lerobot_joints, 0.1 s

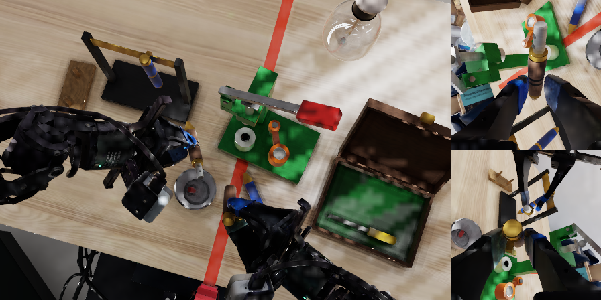R joints -9 53 -41 115 -30 5 16, 196 -10 209, 43 86 -27, 63 -7 77, 16. L joints -30 -63 59 110 22 -31 -8, 263 68 187, 34 -67 -66, -61 38 -69, 15. Camera 135 -21 818, 21 6 -98, 27 -96 0
{"right_j1.pos": -9.3, "right_j2.pos": 53.3, "right_j3.pos": -40.6, "right_j4.pos": 115.1, "right_j5.pos": -29.7, "right_j6.pos": 4.7, "right_j7.pos": 15.6, "right_grip.pos": 16, "left_j1.pos": -29.9, "left_j2.pos": -62.6, "left_j3.pos": 58.9, "left_j4.pos": 110.5, "left_j5.pos": 22.3, "left_j6.pos": -30.5, "left_j7.pos": -7.9, "left_grip.pos": 16}

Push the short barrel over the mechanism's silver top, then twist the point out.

{"right_j1.pos": -4.0, "right_j2.pos": 55.2, "right_j3.pos": -41.5, "right_j4.pos": 116.3, "right_j5.pos": -33.8, "right_j6.pos": 8.8, "right_j7.pos": 20.6, "right_grip.pos": 0, "left_j1.pos": -29.7, "left_j2.pos": -62.9, "left_j3.pos": 59.0, "left_j4.pos": 110.5, "left_j5.pos": 22.0, "left_j6.pos": -29.6, "left_j7.pos": -7.5, "left_grip.pos": 0}
